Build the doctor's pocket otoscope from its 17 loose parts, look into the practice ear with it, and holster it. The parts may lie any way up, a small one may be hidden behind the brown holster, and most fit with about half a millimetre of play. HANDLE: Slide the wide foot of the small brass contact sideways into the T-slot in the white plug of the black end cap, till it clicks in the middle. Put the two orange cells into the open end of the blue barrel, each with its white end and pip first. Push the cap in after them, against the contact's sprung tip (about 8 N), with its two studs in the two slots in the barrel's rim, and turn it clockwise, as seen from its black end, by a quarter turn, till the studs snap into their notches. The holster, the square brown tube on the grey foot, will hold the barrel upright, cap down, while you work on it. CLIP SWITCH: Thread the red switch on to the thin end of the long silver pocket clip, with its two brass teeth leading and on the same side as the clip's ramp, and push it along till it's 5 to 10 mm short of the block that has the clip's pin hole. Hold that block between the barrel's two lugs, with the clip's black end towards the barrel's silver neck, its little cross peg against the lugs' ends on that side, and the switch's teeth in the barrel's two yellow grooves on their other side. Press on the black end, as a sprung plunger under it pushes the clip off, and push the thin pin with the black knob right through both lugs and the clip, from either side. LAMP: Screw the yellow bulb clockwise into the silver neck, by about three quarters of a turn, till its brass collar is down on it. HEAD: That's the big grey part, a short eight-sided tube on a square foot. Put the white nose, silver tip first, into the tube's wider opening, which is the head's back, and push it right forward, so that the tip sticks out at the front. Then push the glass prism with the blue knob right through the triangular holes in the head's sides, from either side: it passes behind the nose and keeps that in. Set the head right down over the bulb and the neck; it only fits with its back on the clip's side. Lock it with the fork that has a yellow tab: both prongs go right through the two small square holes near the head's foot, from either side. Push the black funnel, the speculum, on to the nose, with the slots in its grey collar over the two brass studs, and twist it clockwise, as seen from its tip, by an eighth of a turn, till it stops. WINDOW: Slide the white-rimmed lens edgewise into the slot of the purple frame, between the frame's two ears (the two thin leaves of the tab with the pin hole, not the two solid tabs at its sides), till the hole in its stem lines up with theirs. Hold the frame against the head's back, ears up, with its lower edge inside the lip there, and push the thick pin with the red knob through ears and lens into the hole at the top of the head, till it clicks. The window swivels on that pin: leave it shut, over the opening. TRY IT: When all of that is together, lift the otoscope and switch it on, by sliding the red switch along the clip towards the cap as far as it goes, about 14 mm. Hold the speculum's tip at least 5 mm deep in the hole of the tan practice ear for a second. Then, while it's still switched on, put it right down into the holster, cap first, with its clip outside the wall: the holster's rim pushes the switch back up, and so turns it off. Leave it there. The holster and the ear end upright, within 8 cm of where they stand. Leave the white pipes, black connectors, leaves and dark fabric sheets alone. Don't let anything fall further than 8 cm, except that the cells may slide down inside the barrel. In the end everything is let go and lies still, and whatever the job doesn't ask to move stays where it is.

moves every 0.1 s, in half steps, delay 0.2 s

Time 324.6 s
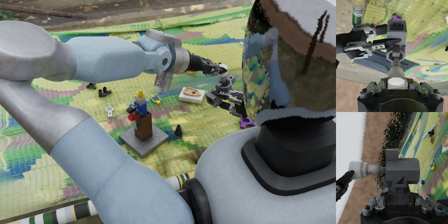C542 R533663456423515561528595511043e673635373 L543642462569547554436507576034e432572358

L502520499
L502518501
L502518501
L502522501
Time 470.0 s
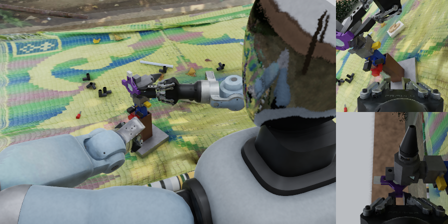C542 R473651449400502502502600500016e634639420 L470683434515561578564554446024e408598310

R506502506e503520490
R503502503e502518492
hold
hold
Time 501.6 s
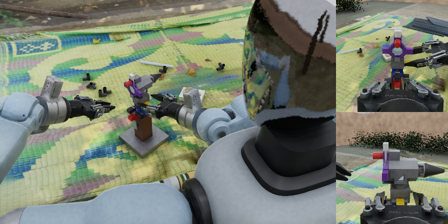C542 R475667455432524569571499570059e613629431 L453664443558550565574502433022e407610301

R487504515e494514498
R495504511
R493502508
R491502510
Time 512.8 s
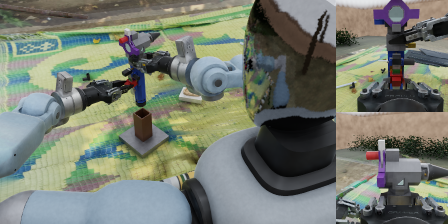C542 R469631462432524569571499570043e611619433 L467652458569523568570504428026e406612315

R497488497 L500500500
R497490497
R497494497 L501508498
R497494497 L501508498
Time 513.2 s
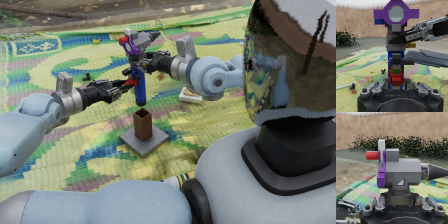C542 R469630462432523570572500570043e611619433 L467652458569522569570504428026e406612315

R499496498 L501508498
R499500498500500500490 L501508498
L501510498
L499510498
L501510498
L501510498
L501510498
L501510498
L501510498
L501510498
L501510498498500499514
L501510498498500499513
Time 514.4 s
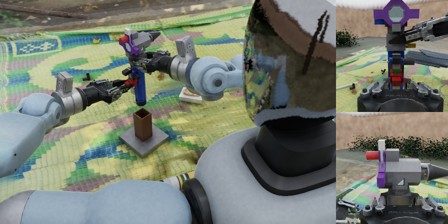C542 R469630462432523570572499570043e610619433 L467652458569522569570504428026e406612315

R501504502 L501506498499500502510
R507512511
R508510509
R506510508
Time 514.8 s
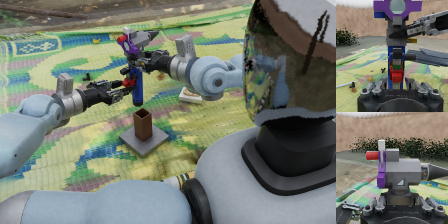C542 R468629460431522569571500571043e610618433 L467653458569523569570504428038e406612315

R506510508
R505510506
R505510506
R504510507
R504510507
R505510506
R505510506
R505510506
R505510506
R516512524491504508490 L477500478
R528512540482504518490 L457498457
R527510542483504516490 L455498463499498498500
R526510539484504518490 L462514467499496498500
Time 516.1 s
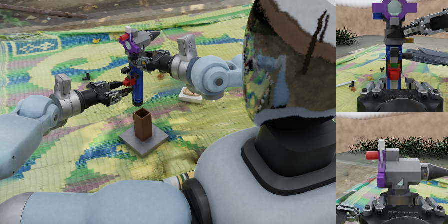C542 R469629462431522569571503570043e611619433 L466653456569523568569504428039e406612314

R524514539480502523490 L457530464498496499500
R526518537484504518490 L460534467
R526516539484504518490 L459534471496494501500
R524518537481502521490 L454538467495492503500
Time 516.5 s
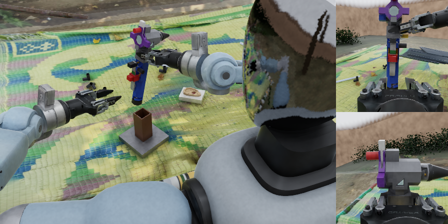C542 R475631471429521567571524567043e621625429 L456656447568523570571503430039e407613304

R526518537484504518490e527538481 L459536471495494503500
R529524542481504519490e527544479 L483520486
R528528546477502526490 L497508497
R539536558474506530490 L501504498
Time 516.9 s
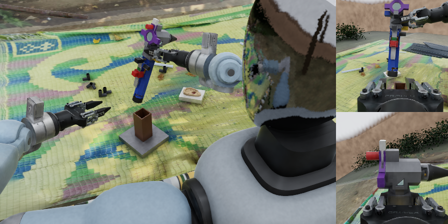C542 R480633478428519567568539562043e626630427 L449661442565526571574503432039e407613299

R539540558474506530490 L499504498
R535540555475504528490 L500504500
R537542555475504528490
R526526537486504519490 L501504498
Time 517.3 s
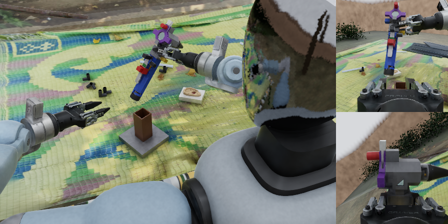C542 R487640488426515565557564551043e632638421 L448662442565526572574503432039e407613298

R523528534486504519490e508532481 L501504498
R524530537480502525490
R524530532485502516490
R525534535485502516490
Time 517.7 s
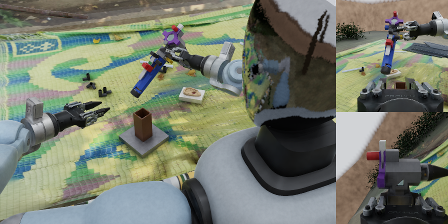C542 R492645497425512565547579540043e635644418 L448662442565526572574503432039e407613298

R524534539482502526490
R523532534486504519490
R525540535484504518490
R522534536482502526490
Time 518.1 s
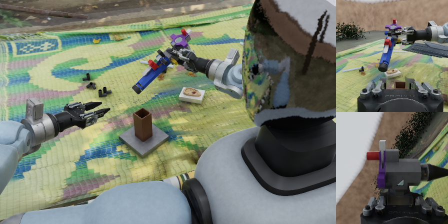C542 R498652504425510565537588529043e636649415 L448662442565526571574503432039e407613298

R523534534484502518490
R525542535484502518490e490536484
R522538536482502526490e484542483
R524542532483504520490
